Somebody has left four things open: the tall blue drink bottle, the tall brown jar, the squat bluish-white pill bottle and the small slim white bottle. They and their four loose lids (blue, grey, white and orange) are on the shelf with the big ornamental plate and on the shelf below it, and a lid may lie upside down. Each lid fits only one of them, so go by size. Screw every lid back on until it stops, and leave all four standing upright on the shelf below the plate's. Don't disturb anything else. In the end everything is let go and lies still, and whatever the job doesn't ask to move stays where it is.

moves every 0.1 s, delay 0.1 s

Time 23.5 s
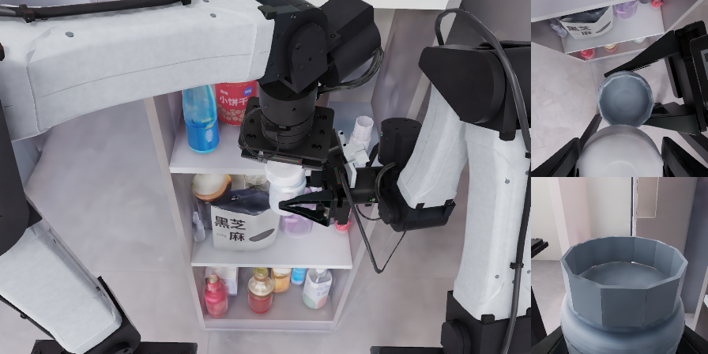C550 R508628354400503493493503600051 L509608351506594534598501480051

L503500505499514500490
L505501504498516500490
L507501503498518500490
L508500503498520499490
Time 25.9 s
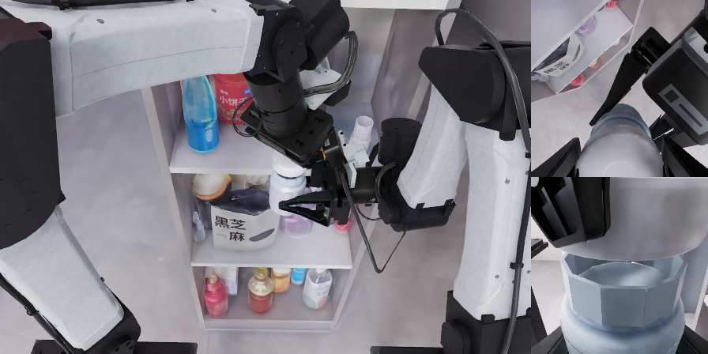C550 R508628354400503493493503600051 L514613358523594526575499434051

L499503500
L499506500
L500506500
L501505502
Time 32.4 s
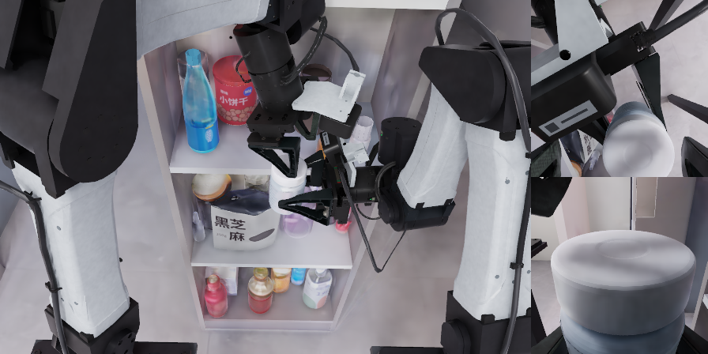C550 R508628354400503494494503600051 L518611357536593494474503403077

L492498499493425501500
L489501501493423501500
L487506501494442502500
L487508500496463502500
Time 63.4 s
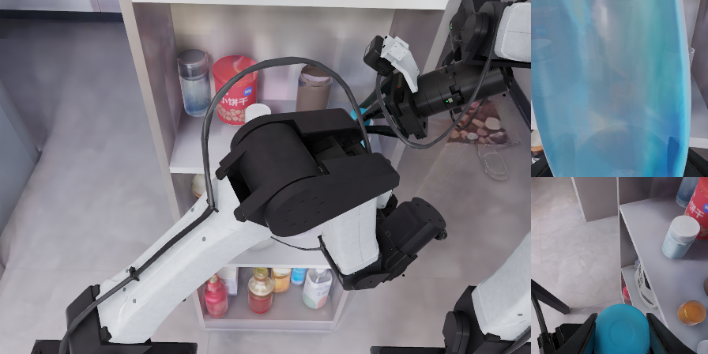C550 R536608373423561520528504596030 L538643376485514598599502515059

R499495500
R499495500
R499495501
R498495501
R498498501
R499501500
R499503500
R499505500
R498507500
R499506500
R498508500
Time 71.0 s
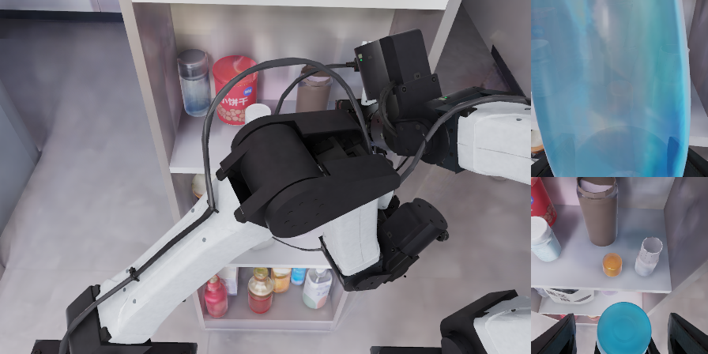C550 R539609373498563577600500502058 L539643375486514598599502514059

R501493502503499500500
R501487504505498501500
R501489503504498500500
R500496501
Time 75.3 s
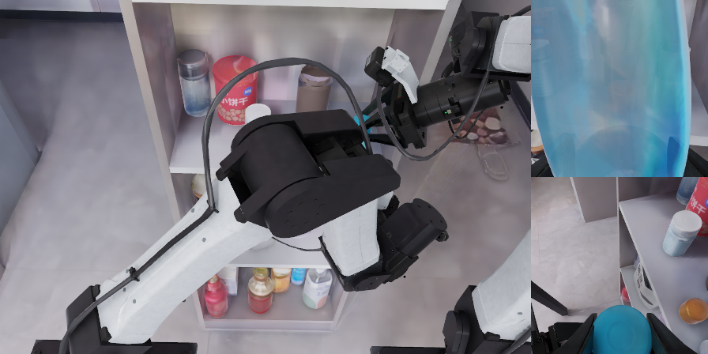C550 R537612372423560521528503596030 L539643375486514598599502514059

R501496503
R500496503
R500506503
R500516502
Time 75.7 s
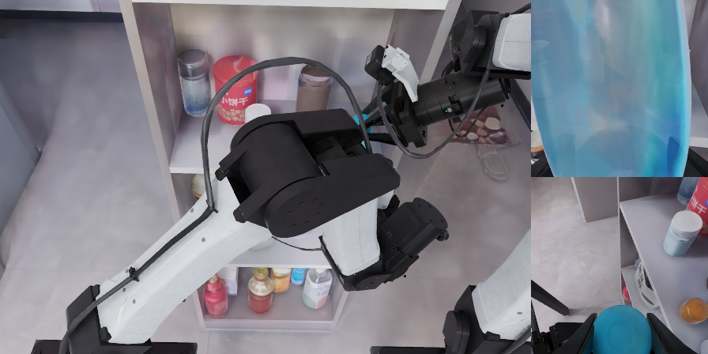C550 R537612372423560521528504596030 L539643375486514598599502514059

R501515501501505500490
R501515498499509499490 L500501498
R503514496497518497490 L501500498
R504513496495525496490 L502498497
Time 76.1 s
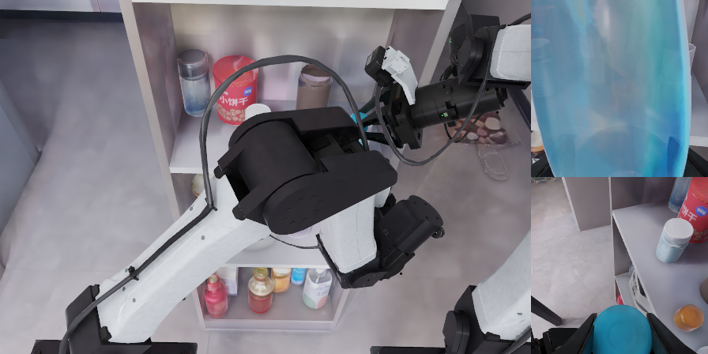C550 R536612374421555529534500594030 L538644376486515598599503514059

R505512496493534496490 L502498498
R507512498491541496490 L501498498
R509513499490545498490 L502498498
R512514500490548499490 L503499498
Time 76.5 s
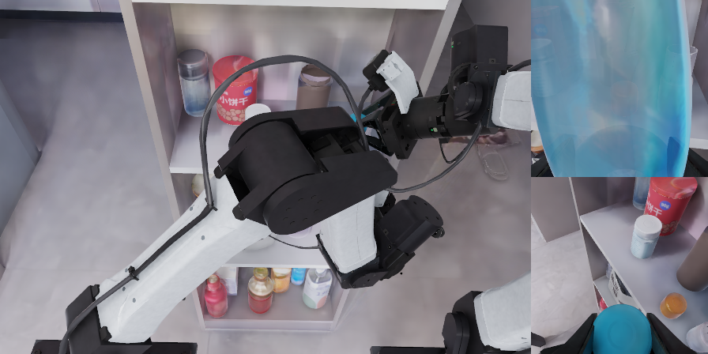C550 R536612374434555552560497580030 L538643376485514598599501515059

R514515501490548500490 L503500498
R500500500500500500490 L504500498
R500500500500500500490 L503500499
R497499499501497500490 L502500500
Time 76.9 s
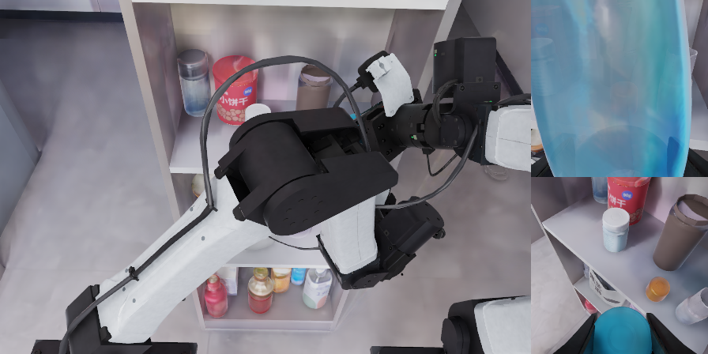C550 R536612375444556561573498568029 L538643376485514598599501515059

R497500498 L502500500
R502501497498496498490 L502501500
R507502495494492498490 L502501501
R504498495496488498490 L503501501
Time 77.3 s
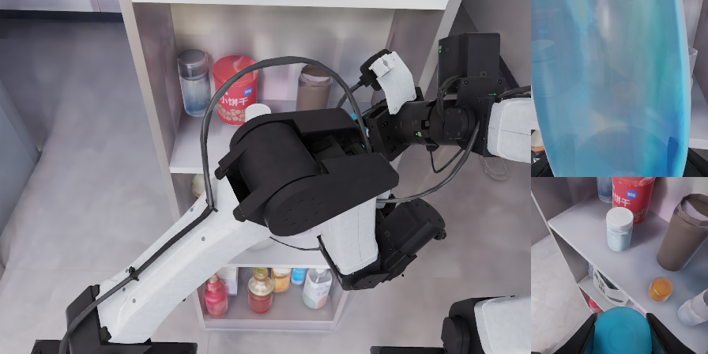C550 R537611374443559558572501569029 L539642375485513598599502515059

R500495497500487498490 L500502502
R497492497502490499490 L498503503
R496490497503493499490 L497504502
R497491498503495500490 L497505502
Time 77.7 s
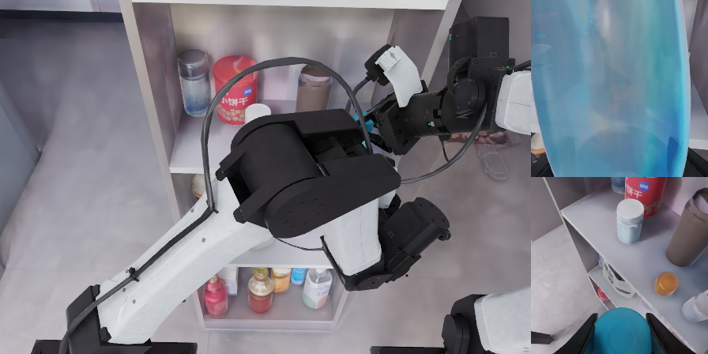C550 R538611374440561551566502575029 L539642375485513598599503515059

R497492499503496500490 L498505502
R497492499503497501490 L499505501
R497492499503497501490 L499505501
R497492499502498501490 L498505501
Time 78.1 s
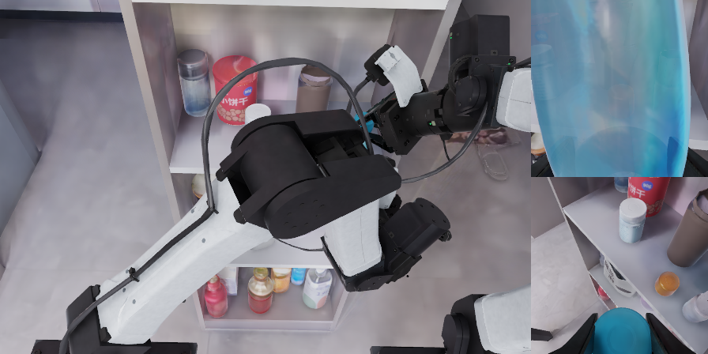C550 R538611373440562551565501576029 L539642375485513598599503515059

R497492499502498501490 L498505501
R497492500502498501490 L498504501
R497493500502498501490 L497505502
R497493500502499502490 L497505502
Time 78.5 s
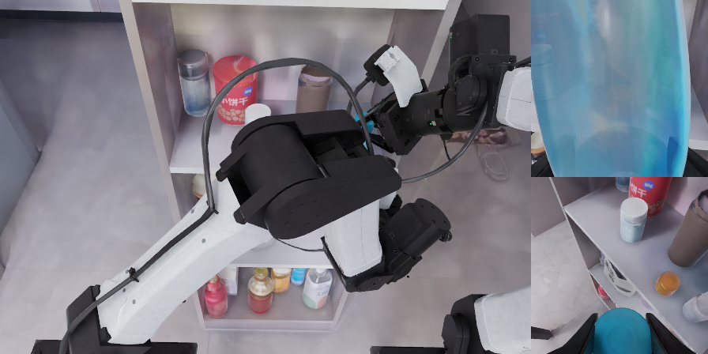C550 R538611373440562550564501576029 L540641375485512598599502515059

R497493500 L497505502
R498504501502507502490 L497505502
R499514501502515502490 L497505502
R500515500500521502490 L497505501
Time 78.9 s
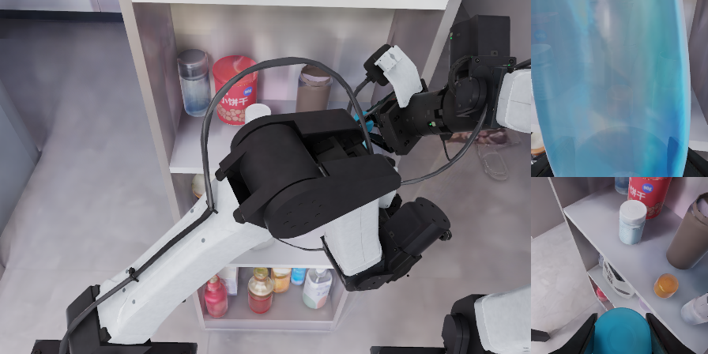C550 R537611374440558555566498575029 L539641375485513598599501515059

R503514499496525501490 L499505499
R506514499494527501490 L500504497
R507513500495527501490 L501503498
R507512500495522502490 L500503499
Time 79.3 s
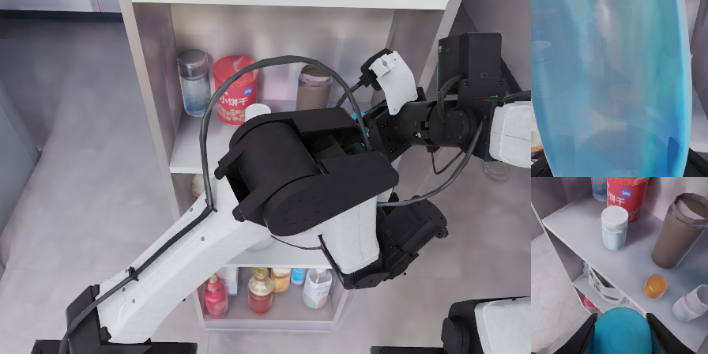C550 R537611374450558565577495564029 L539642376486514598599499514059

R508511500494519503490 L499501499500499504490
R507510500494516504490 L497501499501499505490
R507509500495514504490 L496500499501498505490
R506509499495513504490 L495500500501498506490
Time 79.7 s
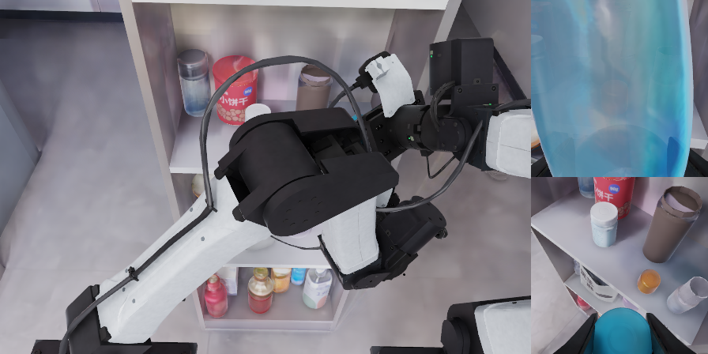C550 R537612374454558567580494560029 L540643376489515598599497512059

R506509499495513505490 L495500500501497505490
R506509499495513505490 L495500499501497506490
R505509499495512504490 L495500499501497505490
R501505499498507502519 L495500499501497505490
R498501498502501499519 L495500500501497505490
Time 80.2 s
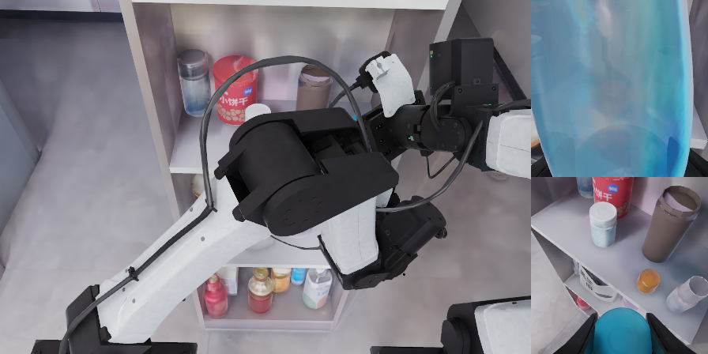C550 R537612374454558567581496559034 L540643376488515598599498512059

R498502498502501498513 L495499500501497504490
R500509498500501496500 L496498500502497503490
R503512497498502495500 L497498500502497502490
R506510496498503495500 L498499500
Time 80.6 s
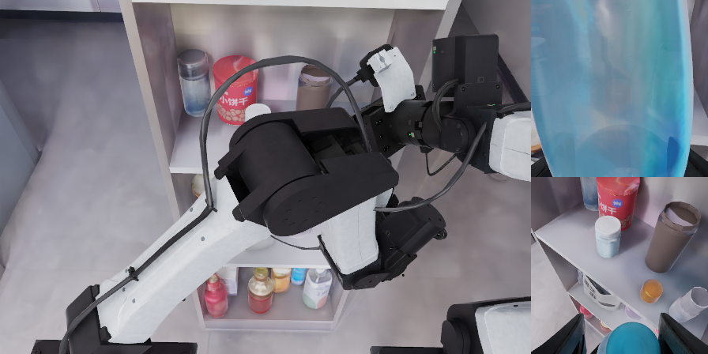C550 R536608374451554568579495561047 L539643376486515598599502513059

R508506494498504495500 L499499500
R510502492498504496500
R512498493499505496500 L502498501
R513495493500505496500 L503499501
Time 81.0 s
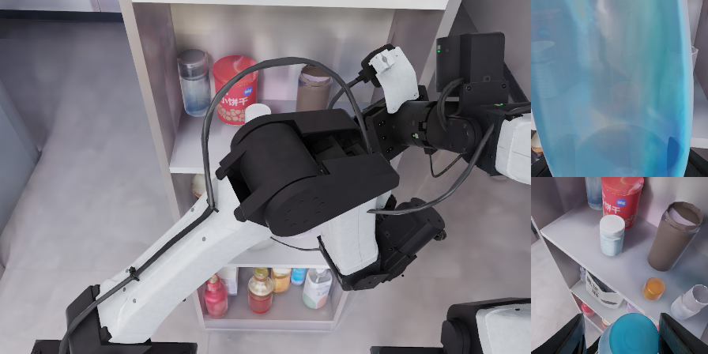C550 R536606371451555568579495561047 L538643375484513598599503516059

R516490494503507498500 L504500501
R520486496505510498500 L504500501
R523483502509515500507 L504500500
R525484509511520503507 L503501500
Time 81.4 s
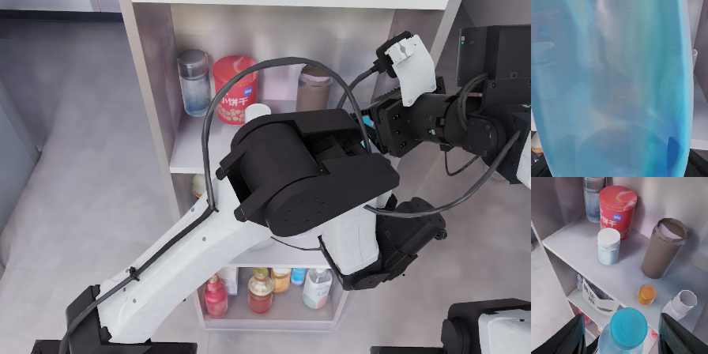C550 R538596368451546574580491559050 L538643376484513598599503516059

R527494516510523504514 L502501500
R528514519504526505511
R526532521497525504514 L491498504
R523540521494523503510 L481494509500498500490
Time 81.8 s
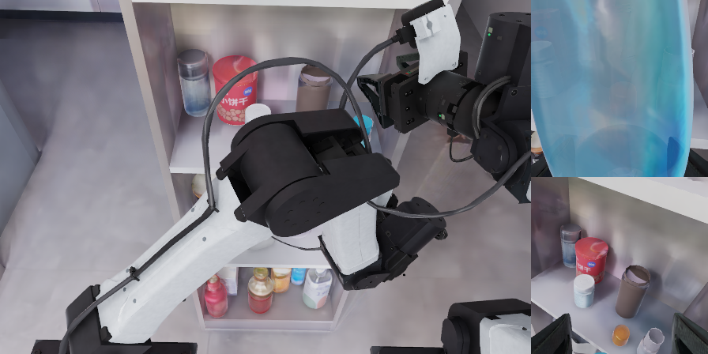C550 R542584374459525588588486545068 L539642376485513598599500515059

R518545519492520501513 L463491514499497502490
R516549517490518500509 L446486522499494503490
R514550515489516500512 L438475527500494501490
R513545513490515499509 L438468529500495499490
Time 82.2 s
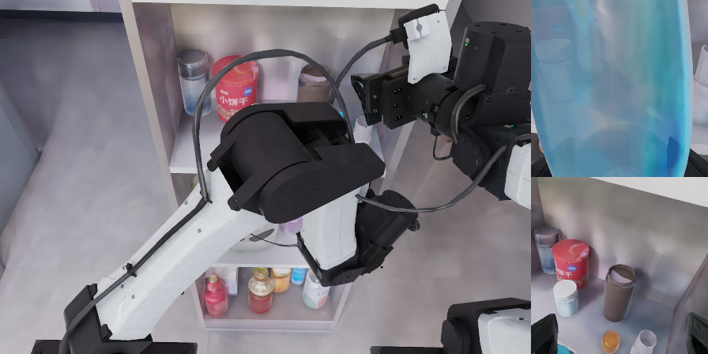C550 R543590381466526590592489538085 L524642381480514597598502520059

R512547511489514499511 L439470529500497500490
R511547510489514498507 L440475530
R510544509490513499500 L442481532499501503490
R510542507491513499500 L444485534498503503490
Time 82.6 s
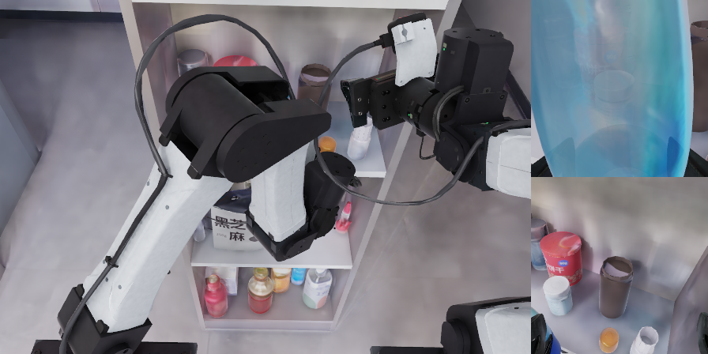C550 R542597385470531590593491534095 L502636391473513595596500527059

R511536504492512499500 L449488537498504502490
R512532500493511499500 L452490539499505501490
R512528498494510498500 L457492540500506501490
R511526497494510498500 L460496540500507501490
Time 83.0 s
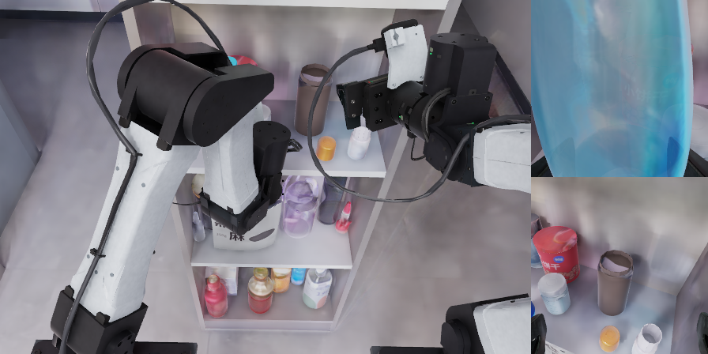C550 R542599387471532590594493533095 L482635404470515594595501530059

R511528497493510498500 L469503535500508501490
R511528497493510498500 L478509532500508500490
R511528497493509498500 L490517520499508501490
R512523497495509498500 L498518512499507500490
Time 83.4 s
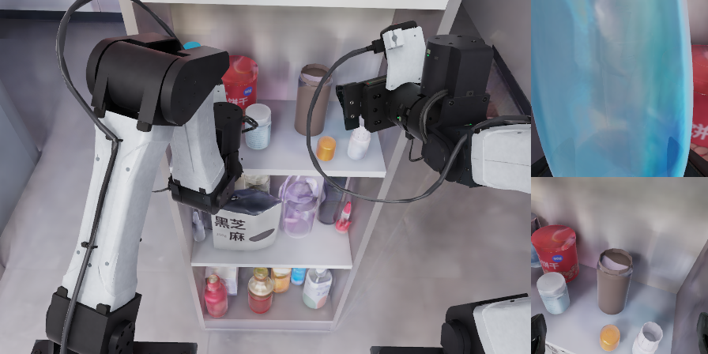C550 R542603386473535590595494531095 L470638414472515595596501528059

R511514498497507498500 L503511506500505500490
R508506500499506498500 L503504504501503500490
R506502501500504498500 L501498503
R503501500 L500499501
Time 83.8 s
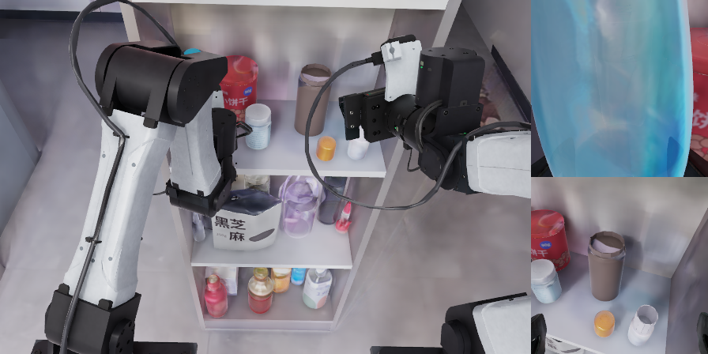C550 R544606386479537590596493525095 L471641415475515596597501525059

R502501500 L499498501
hold
L499499501500501500533
L499499500500501500533
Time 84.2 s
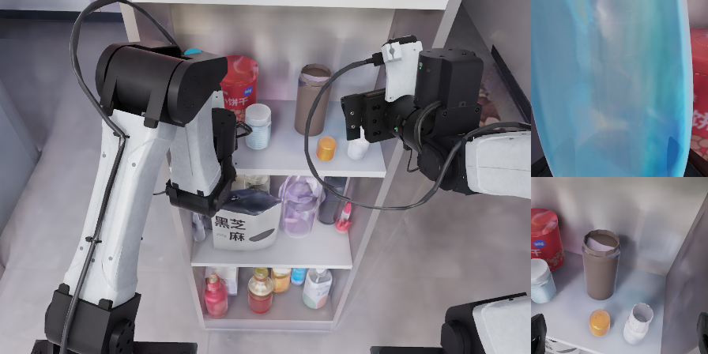C550 R545606386480537591597492524095 L471641415476515596597501524069

L499499500500501500522
hold
hold
hold
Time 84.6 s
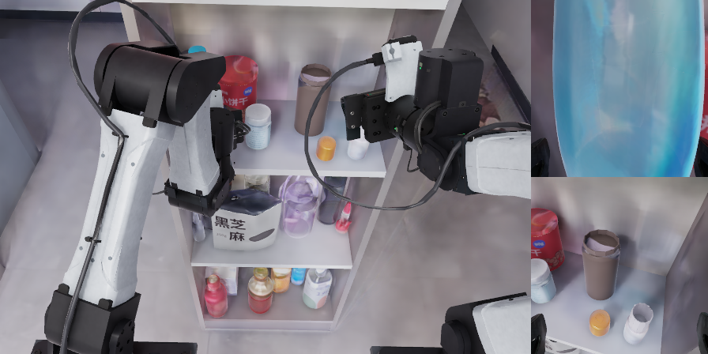C550 R545606386480537591597492524095 L471641415477515596597501523091

hold
hold
hold
hold
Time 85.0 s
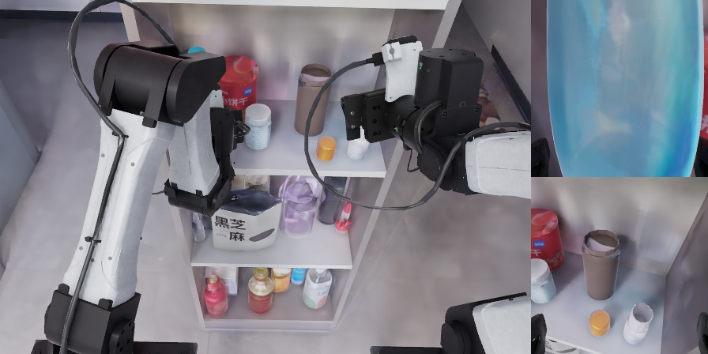C550 R545606386480537591597492524095 L471641415477515596597501523091

hold
R494510505500503501500 L502498486
R489519510500507501500 L505495473
R481539516499513503500 L507481463497499499500
R480551521499519504500 L512464461496499498500
R481559523501523505500 L510444467497498495500
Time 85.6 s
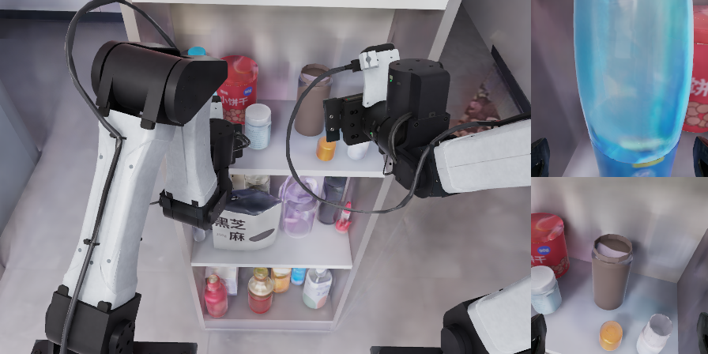C550 R535615391483533593598494520095 L473640405479523595598506520091

R485558525505525505500 L506437472497496494500
R489546529510524505500 L503435474497497493500
R491538531513523504500 L504435475498499493500
R496528532512519503500 L504434475498503493500
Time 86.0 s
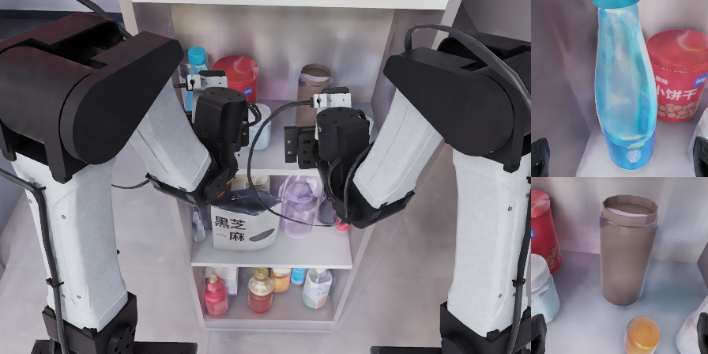C550 R527635399499525597600497502095 L475622395479534592598507519091

R499523533509515502500 L506432476498506493500
R504510530507511502500 L510425483499508492505
R505502527505507502500 L514417490500509491505
R505497518503504502500 L514416497497506490500
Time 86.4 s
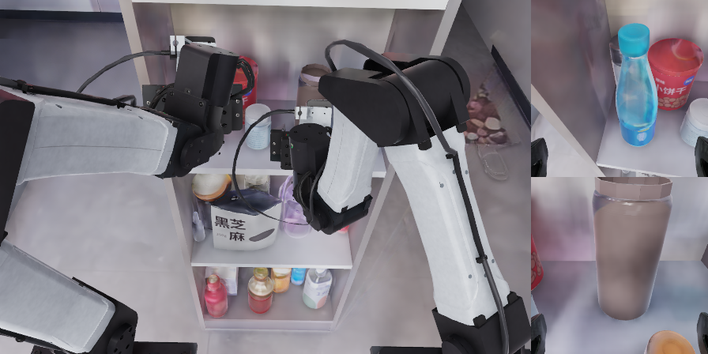C550 R525642407508519598600498492095 L474603386485544589599508513095

R505496513502503502500 L511419501495503491500
R506498508501503501500 L509421507493498490500
R505499507501503501500 L506423509492495491500
R505499507501503501500 L504432514492493491500
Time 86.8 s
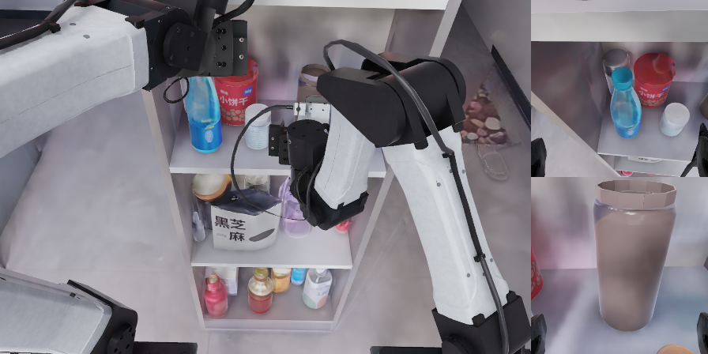C550 R525642408508518598600499492095 L476579385488557581599506511095

R505499507501503501500 L503440515491492492500
R506500505 L502449515492491493500
R505501503 L503454516494491493500
R503501501 L502467517496492494500
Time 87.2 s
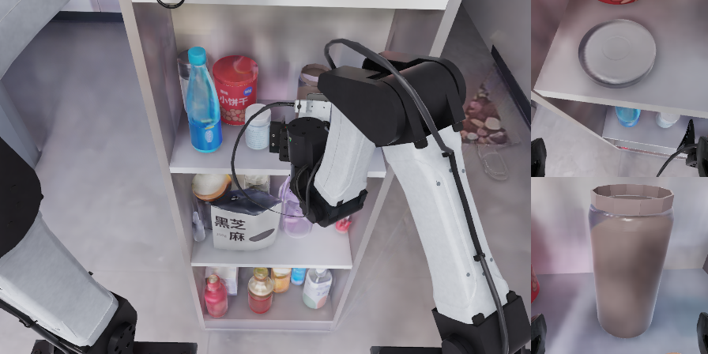C550 R526641410510517598599500490095 L475562388484568571598505517095

L501476519497493495500
L499492519498495496500
L499502520499496497500
L499504513500498498500
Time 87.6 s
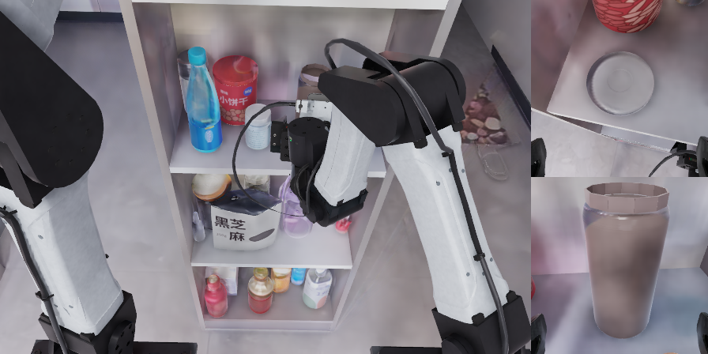C550 R526641410511517598599500489095 L474559394483572567598503522095

L501500509
L502497505
L501498504
L501498504
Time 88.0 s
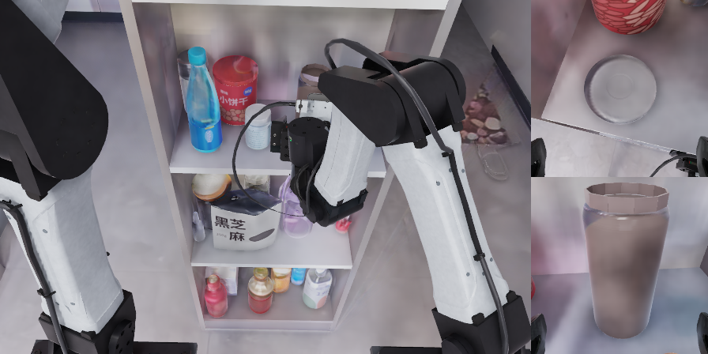C550 R526641410511517598599500489095 L475559395484572567598502522095

L501498504
L501498503
L500498503
L500499502
hold
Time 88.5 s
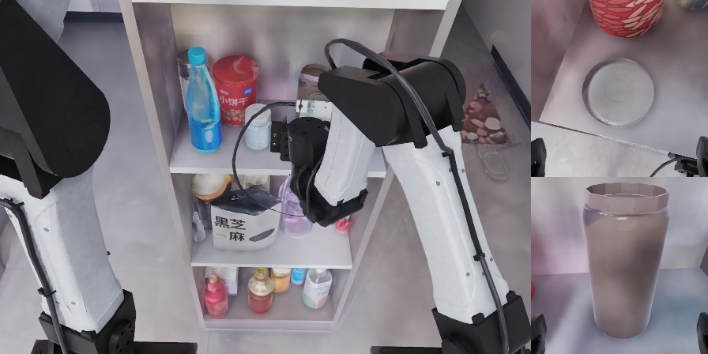C550 R526641410511517598599500489095 L475559396484572568598501522095

hold
hold
hold
R502501510 L497505507
R505501520 L495511514
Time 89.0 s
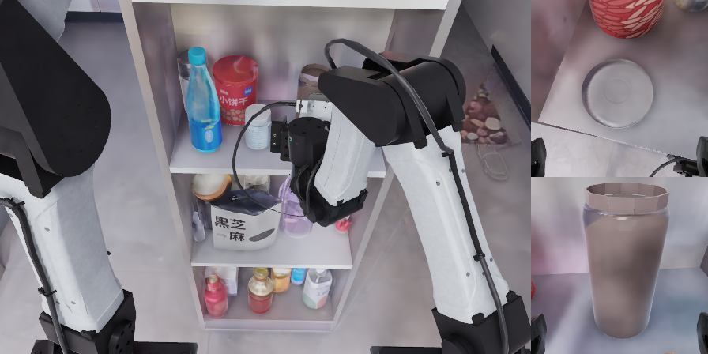C550 R526641411511517598599500489095 L475558397484571569597500523095

R507502528 L493520518
R505503530 L493530519495500502500
R501505530499496500500 L495537518493502503500
R499506530499496500500 L497538518494503502500
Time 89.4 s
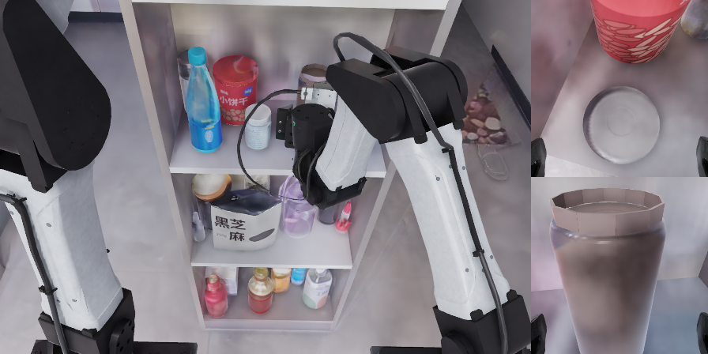C550 R530642421515517597599501485095 L472561404482568571596498527095

R498505525499496499500 L499533513494503502500
R497505521500496499500 L499529509494504502500
R495503512500496499500 L501522504494504501500
R495503505499496498500 L501518500495504501500
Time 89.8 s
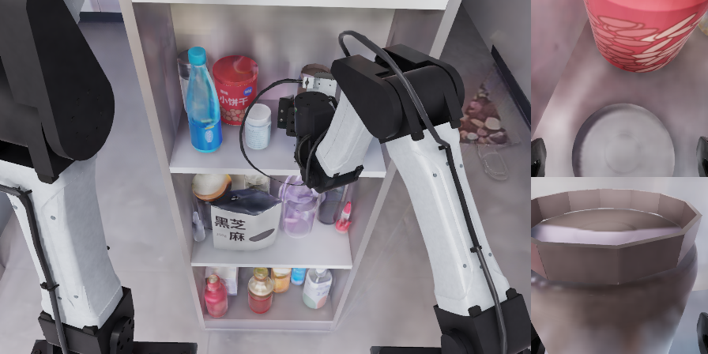C550 R531643429514517598599502485095 L470567409482569570596499526095

R495502501499496498500 L503516499495503501500
R495501501499496498500 L503515498495503501500
R495501501500497498460 L503515498495503501500
R496501501500497498460 L503514498495503501500
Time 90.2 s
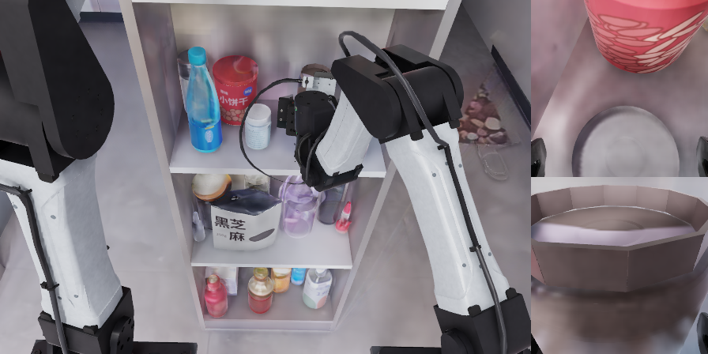C550 R530644429513518598599501487074 L470567409482569570597499526095

R497501500500498499478 L502513498496503501500
R498501500500498499486 L501509498497502501500
R498501500500499499486 L501504499
R498501500500499500486
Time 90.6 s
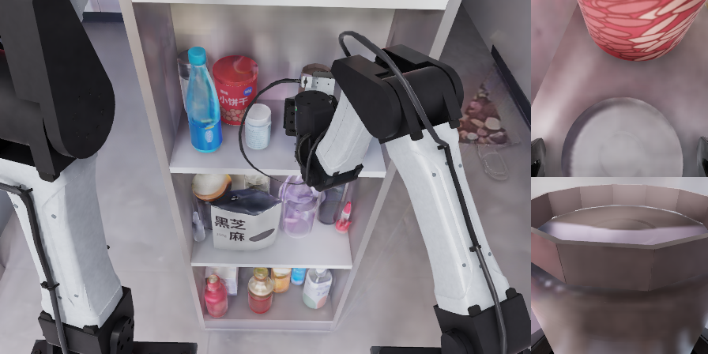C550 R530644429512517598599500488067 L471571408483571568597500524095

R499501499 L500501499500500500460
R499502499 L500501499500500500460
R499501499 L499501499500500501476
L499501499499500500483
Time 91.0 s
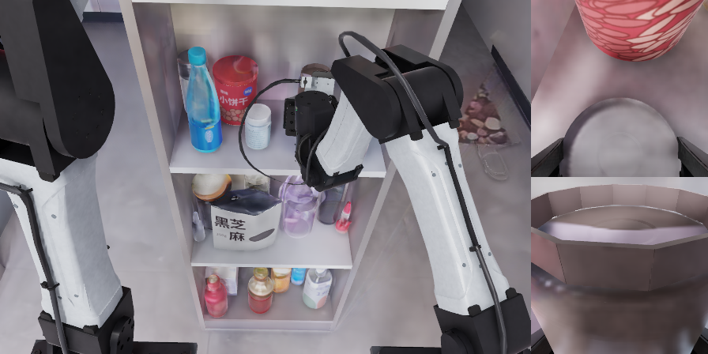C550 R530644429511517598599500488067 L471571409484571568597500524067

L499501499499500500483
L499500499500500500483
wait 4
R498489496499497500490 L500492497
R497476493499494500490 L500483496
R494461481500483500490 L504477482501502500490
R492447474501474500490 L510475473504504499490
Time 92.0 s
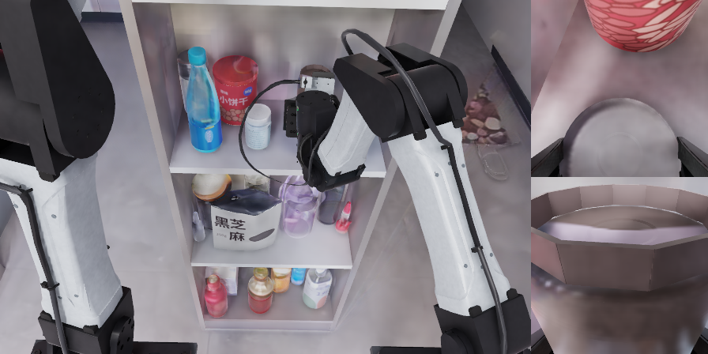C550 R529643425505522597600499495067 L470570406483574565597502523068

R489436469504466501490 L516476453507506499490
R484427469507460502490 L521476432508509499490
R479431464508456502490 L524482423508510498490
R476440459507453502490 L522488424508509497490
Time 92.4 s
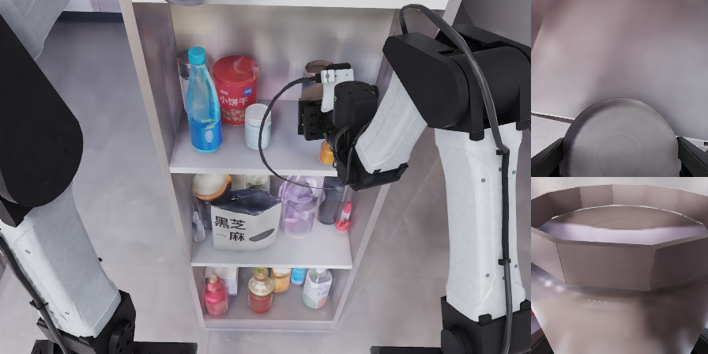C550 R529630415471524593596502529067 L478569386490574566599503511068

R475450453506451501490 L520504430506508497490
R475455448507450502490 L519516435504507497490
R474461443508449502490 L516526439503508497490
R474468437509448502490 L515530443503508496490
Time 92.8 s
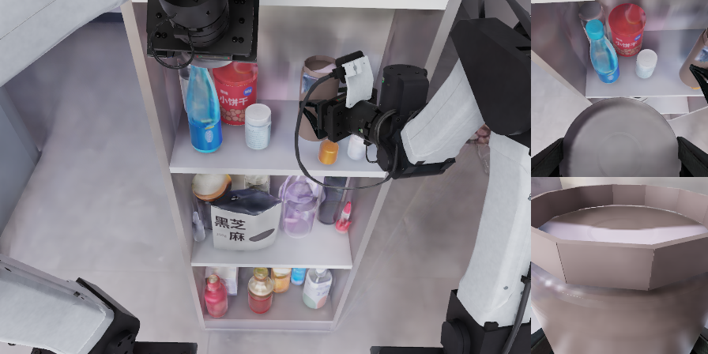C550 R525622402433525570573508567067 L486578361500575566600505495068

R470477431509448502490 L513531446504509495490
R468482427511448503490 L513530449505509495490
R466484431513452504490 L512526456505507495490
R468483438517457505490 L511521464505505494490
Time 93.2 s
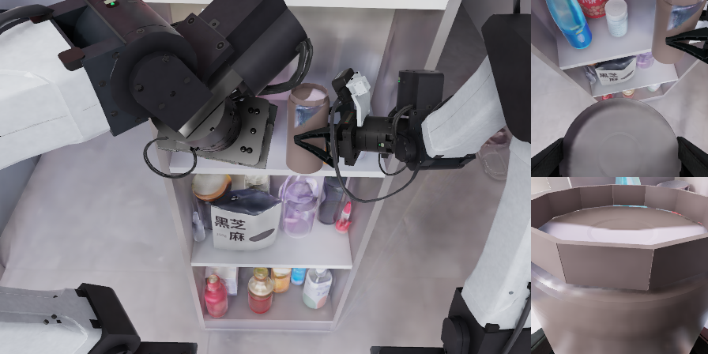C550 R518627379408527528533520592067 L492594341511577563597506476068

R468479450522462506490 L510515479505502493490
R466479457525466508490 L510511490505501492490
R467483462525469509490 L509504503505499493490
R468490464521472508490 L508500510504498495490
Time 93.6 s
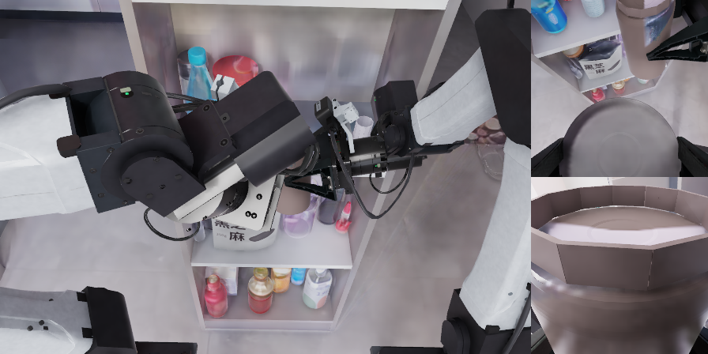C550 R509627361403524494499521598067 L495603335517576563596503471068

R471495469520476508490 L506494510504498496490
R473495475520480509490 L504493507503499497490
R478494481517484509490 L503492504503499498490
R481493483512487508490 L504491503502499497490
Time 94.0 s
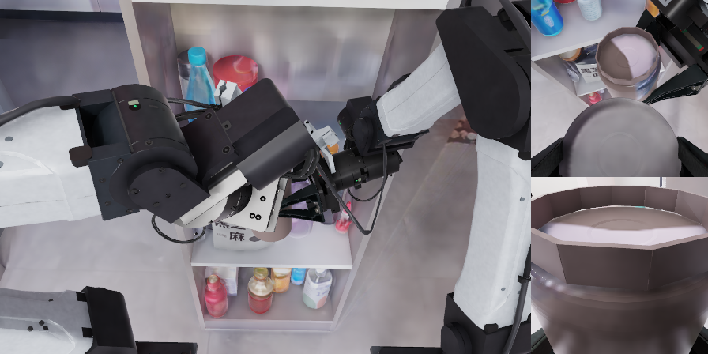C550 R501630350406523474476512596067 L496603336517575564596503471068

R487491491510491508490 L504491503502499497490
R491489498508495507490 L504491503502499497490
R494487502507498507490 L504491503502499497490
R495487502505499506490 L503491503502499497490
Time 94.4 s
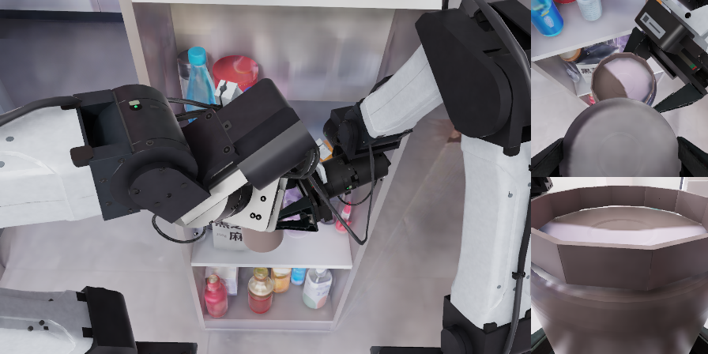C550 R499631347408522469470507595067 L496603336517575564596503471068

R495487501503499506490 L503492503502499497490
R495487499502499505490 L502492502502499498490
R496488500502499504490 L501493502
R497490500502499503490 L501494501
